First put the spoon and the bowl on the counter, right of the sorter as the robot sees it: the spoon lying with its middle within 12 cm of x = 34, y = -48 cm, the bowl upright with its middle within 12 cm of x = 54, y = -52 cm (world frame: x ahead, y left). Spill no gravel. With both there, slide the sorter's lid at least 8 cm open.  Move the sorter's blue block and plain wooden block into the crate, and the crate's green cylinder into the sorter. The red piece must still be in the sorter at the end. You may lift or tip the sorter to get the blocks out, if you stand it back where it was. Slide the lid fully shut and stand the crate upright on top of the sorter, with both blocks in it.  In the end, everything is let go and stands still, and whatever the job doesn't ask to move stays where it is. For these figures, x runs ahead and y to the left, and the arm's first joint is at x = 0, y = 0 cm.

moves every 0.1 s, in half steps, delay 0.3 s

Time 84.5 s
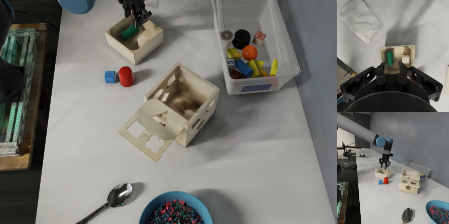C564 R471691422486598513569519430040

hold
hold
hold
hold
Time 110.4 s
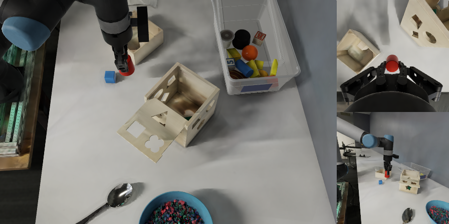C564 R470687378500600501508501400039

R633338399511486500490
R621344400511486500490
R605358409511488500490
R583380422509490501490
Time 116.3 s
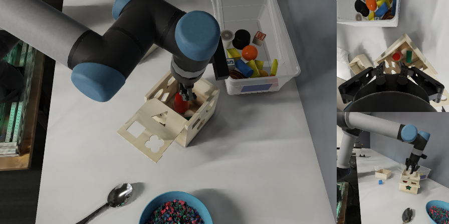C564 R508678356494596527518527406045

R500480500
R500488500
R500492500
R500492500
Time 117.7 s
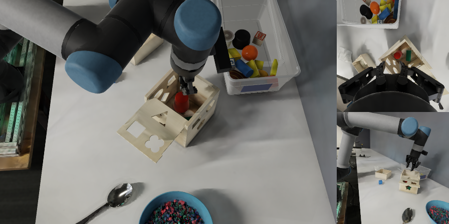C564 R507673355494597526518526405045

R352508263436600518500
R376504311448582515500
R363500312446586511500
R361494326447582509500
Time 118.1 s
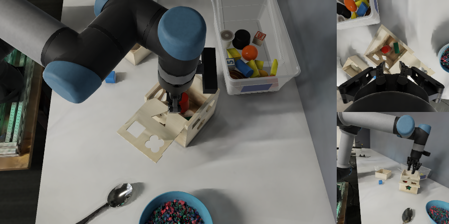C564 R497674335494599510491509401045

R362490341449580508500
R382490372457566507500
R416494413469546504500
R448498448482528503500
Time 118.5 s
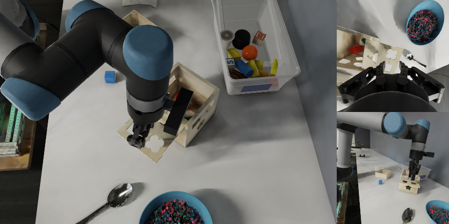C564 R481673312489599490457486411045

R471500473490514502500
R486502488496508502500
R491504495
R496504500
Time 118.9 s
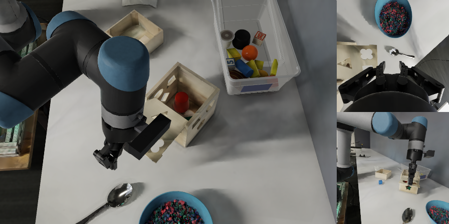C564 R472672302484597480442475423045

R498504501
R498504501
hold
hold
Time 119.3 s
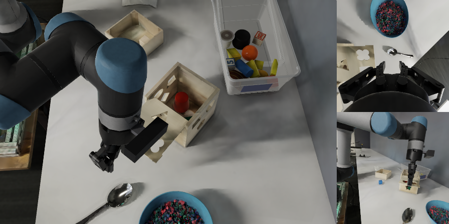C564 R471672301484597480440474424045

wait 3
R500512500
R500524500
R500534500
R500542500
R502546504
R502548506
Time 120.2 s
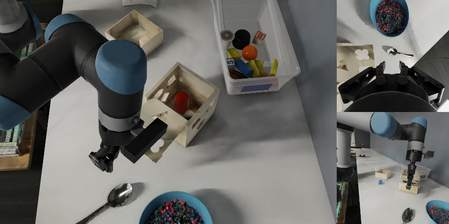C564 R470674302483597480440474424045

R510542513
R516534522
R523522529
R527514534
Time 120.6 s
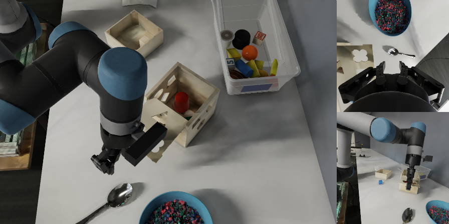C564 R470679302483597480440474424045

R531508537
R531506539
R533502538
R533502538
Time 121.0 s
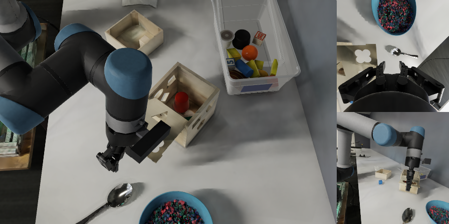C564 R473681305483597480440474424045

R533500538
R533500538
R534500540
R534500540
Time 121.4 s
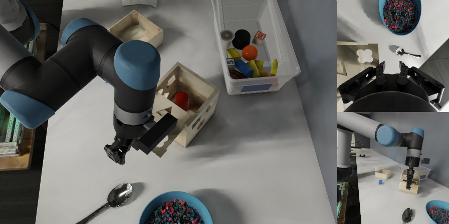C564 R476682310483597480440474424045

R534500540
R534500540
R533500538
R533500538
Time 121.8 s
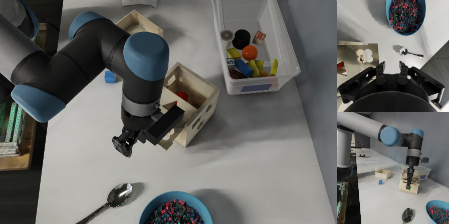C564 R480682315483597480440474424045

R535500537
R536500539
R536500539
R534500540
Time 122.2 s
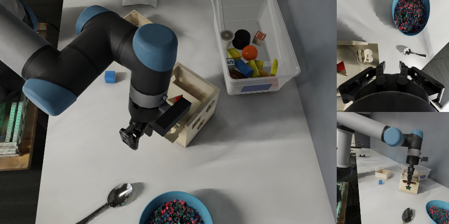C564 R483682319483597480440474424045

R534500540
R534500540
R530500535
R528500530
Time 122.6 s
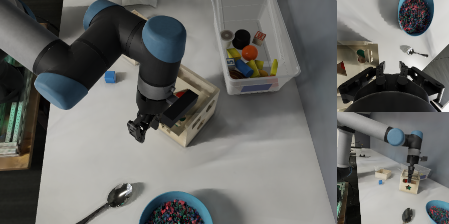C564 R487682324483597480440474424045

R521500524
R518498518
R514498514
R510498509
